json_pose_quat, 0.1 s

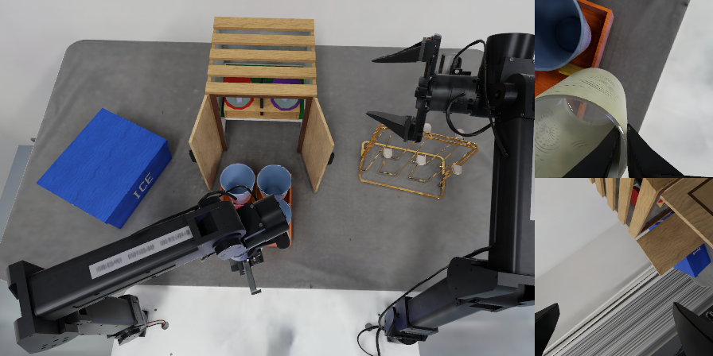R 373 -179 394, 31 90 -30, -60 -6 -80, 86. L 136 40 172, 6 -10 -99, -95 -32 -2, 5. Camera 1 1 855, 40 0 -92, 2 -100 1
{"right": {"position": [0.373, -0.179, 0.394], "rotation": [0.587, -0.724, 0.354, 0.073], "gripper": 0.086}, "left": {"position": [0.136, 0.040, 0.172], "rotation": [0.024, 0.811, -0.582, 0.054], "gripper": 0.005}}

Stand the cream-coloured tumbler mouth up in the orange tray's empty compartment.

{"left": {"position": [0.159, 0.060, 0.163], "rotation": [-0.005, 0.799, -0.601, 0.027], "gripper": 0.000}}
